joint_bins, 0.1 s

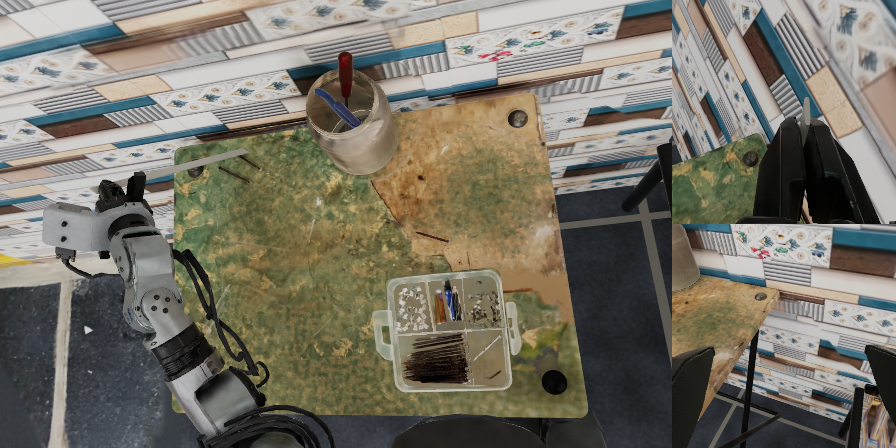R joints -8 -21 -58 -34 7 53 79, 243 -274 192, 87 40 -28, 40 -92 -6, 82. L joints -58 63 11 34 -85 23 45, 388 464 259, 70 62 -35, 69 -45 57, 2. Camera 147 -5 870, 25 24 -94, -2 -97 -25

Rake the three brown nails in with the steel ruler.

128 128 128 128 128 128 128 255 134 126 130 127 128 125 124 0
